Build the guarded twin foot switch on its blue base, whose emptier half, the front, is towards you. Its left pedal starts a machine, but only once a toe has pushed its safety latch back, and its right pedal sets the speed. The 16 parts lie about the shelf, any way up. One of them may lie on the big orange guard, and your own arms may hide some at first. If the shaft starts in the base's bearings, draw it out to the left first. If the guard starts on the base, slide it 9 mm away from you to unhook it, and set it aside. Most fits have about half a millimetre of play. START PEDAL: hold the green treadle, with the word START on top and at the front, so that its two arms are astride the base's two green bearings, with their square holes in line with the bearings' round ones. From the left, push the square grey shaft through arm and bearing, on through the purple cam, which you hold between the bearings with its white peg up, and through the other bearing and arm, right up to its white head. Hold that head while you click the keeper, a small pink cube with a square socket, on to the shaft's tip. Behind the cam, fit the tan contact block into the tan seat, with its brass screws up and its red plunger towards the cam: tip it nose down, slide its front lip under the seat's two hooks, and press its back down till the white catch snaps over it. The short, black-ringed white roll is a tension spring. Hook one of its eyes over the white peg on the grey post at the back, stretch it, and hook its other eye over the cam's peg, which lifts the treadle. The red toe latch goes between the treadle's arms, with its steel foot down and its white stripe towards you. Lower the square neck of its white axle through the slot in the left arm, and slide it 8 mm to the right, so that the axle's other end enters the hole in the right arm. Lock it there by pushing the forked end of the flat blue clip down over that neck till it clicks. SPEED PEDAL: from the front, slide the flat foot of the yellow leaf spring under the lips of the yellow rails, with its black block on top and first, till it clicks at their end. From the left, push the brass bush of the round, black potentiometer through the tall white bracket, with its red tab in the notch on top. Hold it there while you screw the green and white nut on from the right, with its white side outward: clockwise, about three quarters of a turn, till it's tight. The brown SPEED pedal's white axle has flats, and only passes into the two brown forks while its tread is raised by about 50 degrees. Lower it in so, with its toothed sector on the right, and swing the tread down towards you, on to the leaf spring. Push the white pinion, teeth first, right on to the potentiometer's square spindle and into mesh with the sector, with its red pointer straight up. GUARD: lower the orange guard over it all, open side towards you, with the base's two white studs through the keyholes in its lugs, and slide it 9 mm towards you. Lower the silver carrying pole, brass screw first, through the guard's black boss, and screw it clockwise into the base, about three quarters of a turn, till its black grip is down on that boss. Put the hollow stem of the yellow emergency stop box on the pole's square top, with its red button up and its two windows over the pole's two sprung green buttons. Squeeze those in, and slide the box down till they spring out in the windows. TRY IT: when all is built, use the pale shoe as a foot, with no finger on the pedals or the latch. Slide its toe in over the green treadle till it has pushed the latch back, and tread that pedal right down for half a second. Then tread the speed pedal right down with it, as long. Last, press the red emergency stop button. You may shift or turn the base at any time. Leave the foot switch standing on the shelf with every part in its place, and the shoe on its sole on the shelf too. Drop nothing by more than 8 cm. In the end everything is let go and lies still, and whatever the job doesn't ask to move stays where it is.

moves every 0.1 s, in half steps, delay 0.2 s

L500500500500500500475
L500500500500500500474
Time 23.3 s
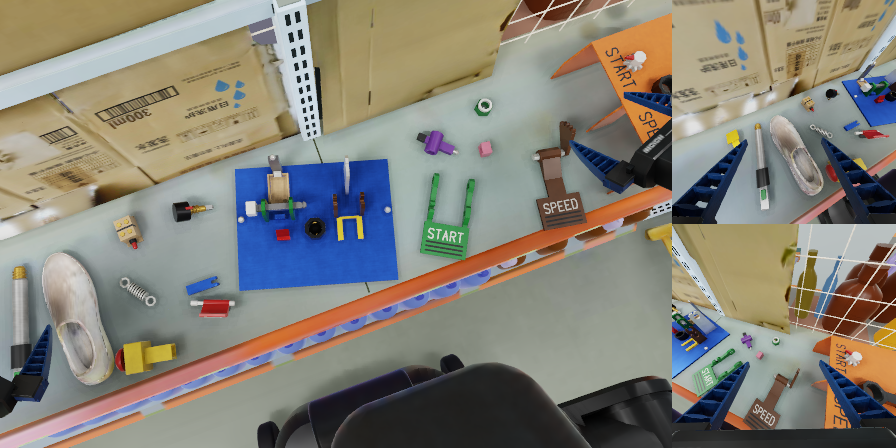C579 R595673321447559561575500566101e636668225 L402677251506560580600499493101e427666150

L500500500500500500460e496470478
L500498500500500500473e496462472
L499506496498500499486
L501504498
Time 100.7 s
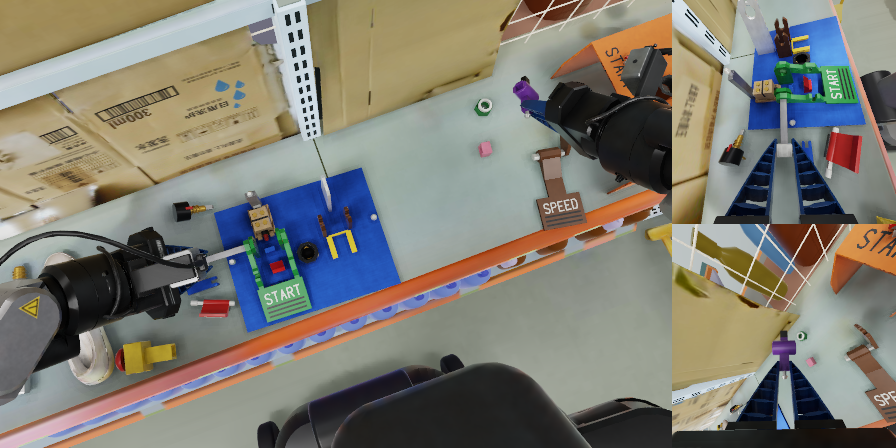C579 R571678326461575554571562465013e640608241 L458704276557575532530517406019e406626194

R461510452457514512490e490510539
R452502439450512512490e487506540
R447492427446510510490e482502543
R448480419447506509490e481498542
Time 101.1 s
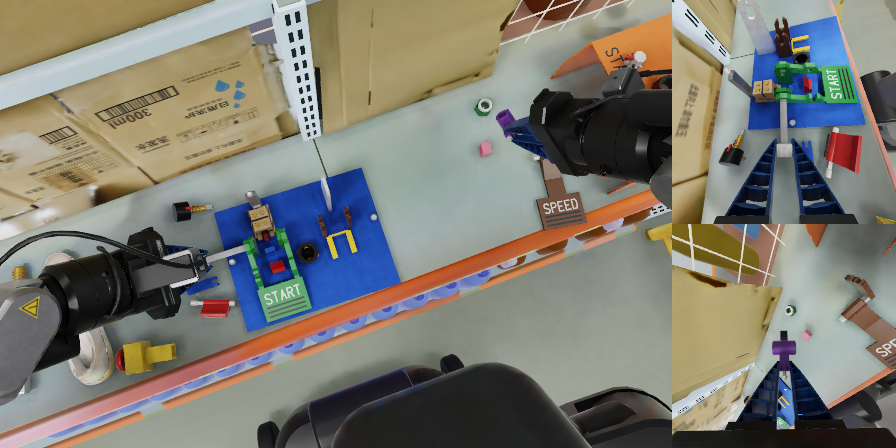C579 R564681315459586531561551439013e638609248 L458704276557575532530517406019e406626194

R450470413450500505490e478494537
R455460415453498502490e477492535
R464456420458496499490e478490531
R473458433466494500490e481488521
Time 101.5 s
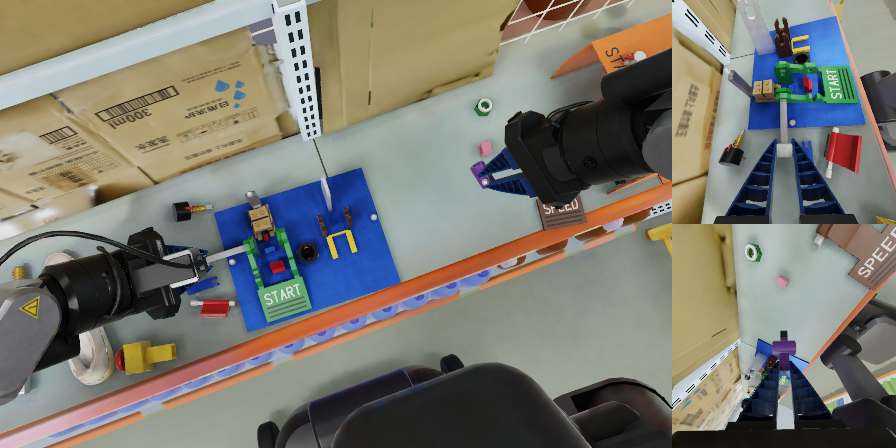C579 R555677298456590501557529423013e635608254 L458704276557575532530517406019e406626194

R483464448477496499490e485488514
R491476470488498498490e491492508
R495490490e494496505
hold
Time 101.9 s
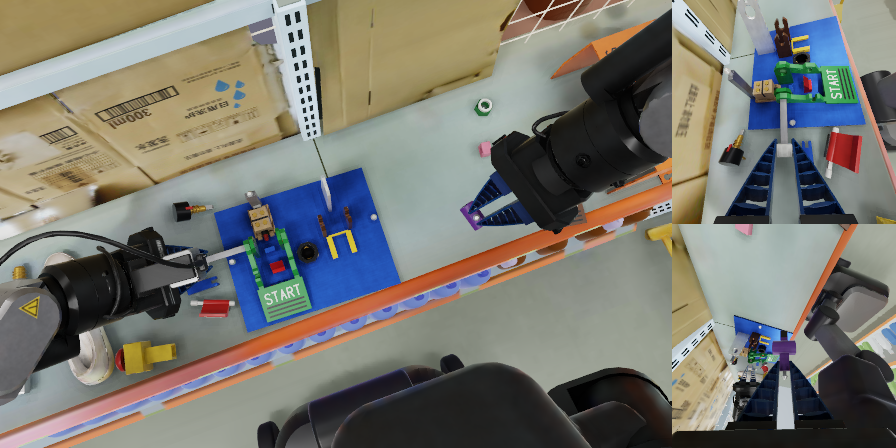C579 R551670285456588480559511420013e631607259 L458704276557575532530517406019e406626194

hold
hold
hold
R499502502497500501490e496500505
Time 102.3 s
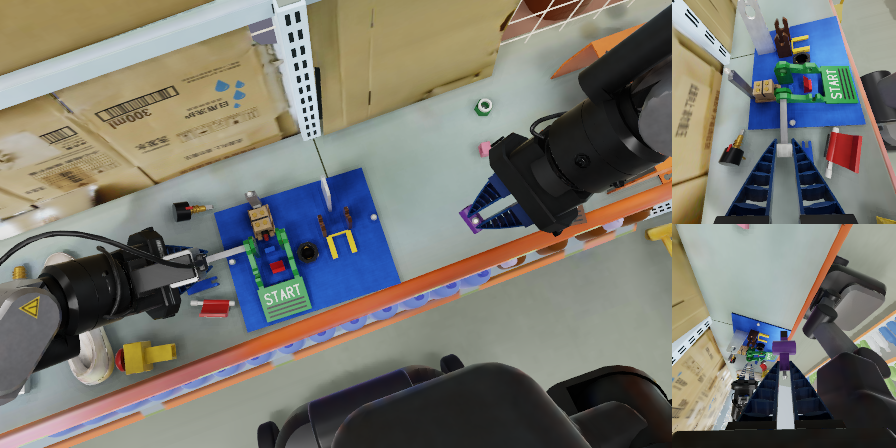C579 R550669285457588479560511421013e631606260 L458704276557575532530517406019e406626194

R495508511493498502490e489500515
R491518522486498504490e477502533
R486532531479500506490e467506544
R483544541476502509490e459514552
R483558549478502510490e453524557
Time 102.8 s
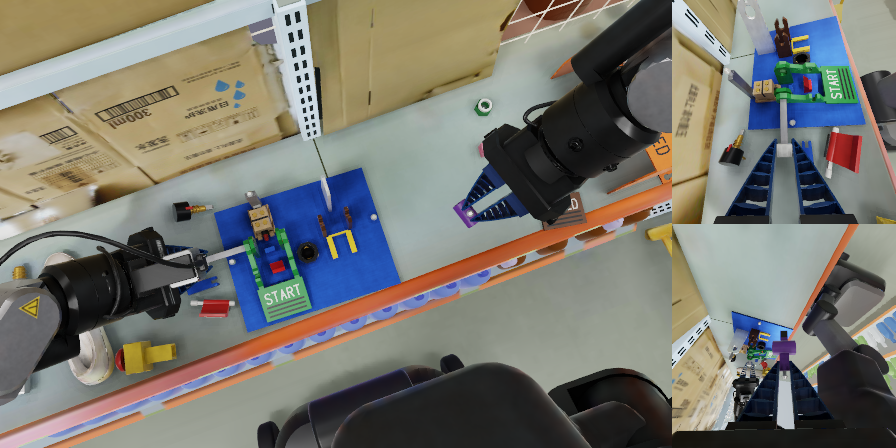C579 R548671288454585473561508421013e627607264 L458704276557575532530517406019e406626194

R483570553480504510490e450534558
R486578550482506509490e452542554
R490582545487506508490e457544545
R492576537491506508490e463544537
